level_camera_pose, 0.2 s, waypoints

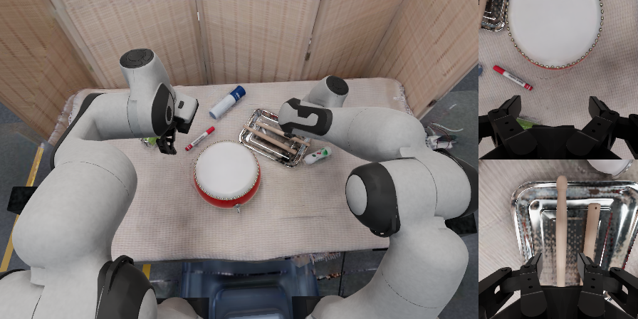R 186 984 576, -24 96 14, -49 0 -87, 44. L -187 788 428, 7 100 -2, -26 -1 -96, 85. Camera 1059, -1 91 42, 100 1 0
R547746394476596514451500413044 L453697357507600498474499404085

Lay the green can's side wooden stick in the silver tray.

R547727393476596513452500412044 L453697357506600498474500403085
